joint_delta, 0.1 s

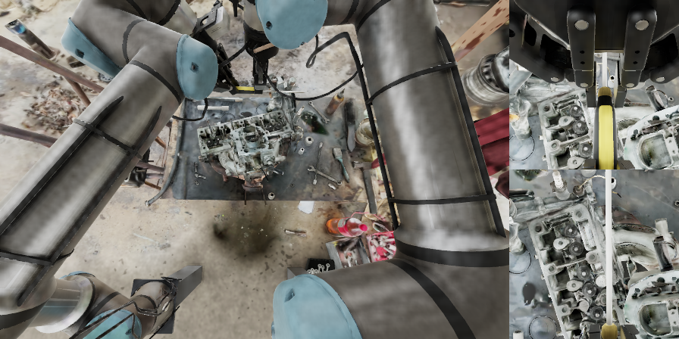R joints 101 -64 52 -78 -89 -79, 631 -47 370, -1 2 -100, -100 1 1, 18. L joints 64 -70 70 -104 -116 -119, 631 22 367, 0 -48 -87, -100 0 0, 18. Camera 256 -36 792, 31 -1 -95, 2 -100 2

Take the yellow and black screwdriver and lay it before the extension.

R500500500500500500488 L500500500500500500482
